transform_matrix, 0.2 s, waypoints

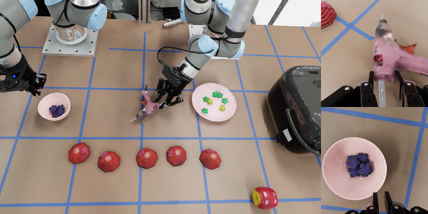R 417 -400 121, 0 0 -100, 18 -98 0, 13. L 415 70 45, 38 -54 -75, -82 -57 0, 32. Camera 857 11 802, -49 7 -87, 2 100 7
right matrix: 0.984 0.179 0.001 0.417 0.179 -0.984 -0.002 -0.400 0.001 0.002 -1.000 0.121; gripper: 0.013
left matrix: 0.433 -0.819 0.376 0.415 -0.614 -0.573 -0.542 0.070 0.660 0.004 -0.751 0.045; gripper: 0.032

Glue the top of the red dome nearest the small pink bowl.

right matrix: 0.983 0.184 0.001 0.417 0.184 -0.983 -0.004 -0.400 0.001 0.004 -1.000 0.121; gripper: 0.044
left matrix: 0.430 -0.821 0.374 0.416 -0.617 -0.570 -0.542 0.070 0.659 0.002 -0.752 0.038; gripper: 0.000
